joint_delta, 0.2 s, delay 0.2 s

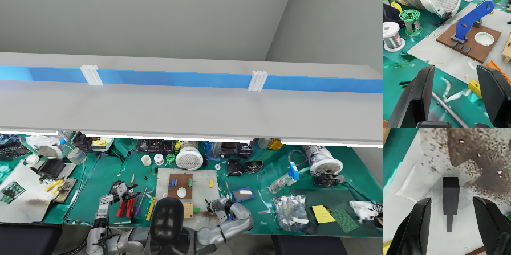R joints -86 -83 104 -22 -88 -37 9, 204 -196 20, 13 12 -98, -62 78 1, 39. L joints 20 74 28 1 -58 2 -67, 236 252 156, 55 -75 -37, -81 -59 0, 42. Camera -48 -66 1090, 64 3 -76, 7 -100 2

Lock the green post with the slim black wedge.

R513516505515493513503499 L500500500500500500500501
